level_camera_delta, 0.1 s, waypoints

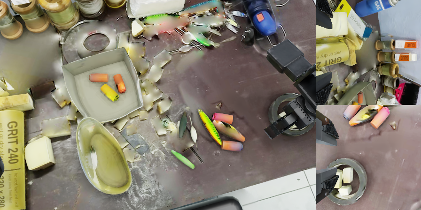R 295 706 181, 0 100 0, 84 0 54, 44. L -376 623 112, 0 57 82, 100 0 0, 82. Camera 767, 0 95 31, 100 0 0

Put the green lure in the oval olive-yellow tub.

R454496482500495500494
